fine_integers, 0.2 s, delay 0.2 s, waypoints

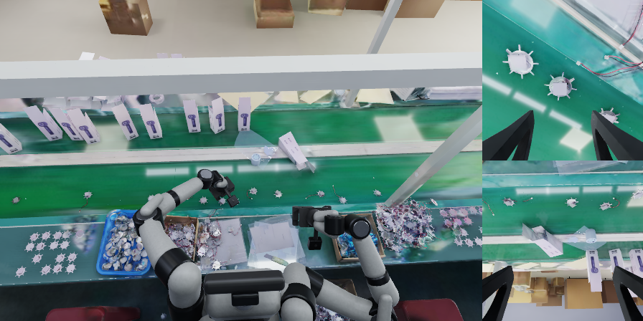R 281 -253 311, 57 1 -82, 1 100 2, 89. L 474 66 86, 1 -1 -100, -55 84 -1, 49. Camera -117 23 1246, 56 -4 -83, -4 -100 2
28081,-25255,31062,265,25346,182,8934,47431,6598,8578,-8974,30061,-149,4919

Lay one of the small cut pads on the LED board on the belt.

28081,-25255,31062,265,25346,182,8934,46926,6997,8658,-9137,30163,223,4994
